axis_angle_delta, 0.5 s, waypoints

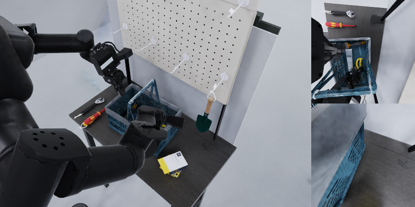R 540 -42 32, 33 10 -94, -85 -41 -34, 48. L 475 131 204, 12 -23 -96, 7 -97 24, 0. Camera 3 -508 1013, 49 45 -75, 67 -74 0

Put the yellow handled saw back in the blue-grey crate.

right position: 0.0 0.0 0.2; rotation: 0.10 -0.86 -0.51 0.3; gripper: 0.5
left position: 0.0 -0.1 0.1; rotation: 0.38 -0.68 0.63 0.8
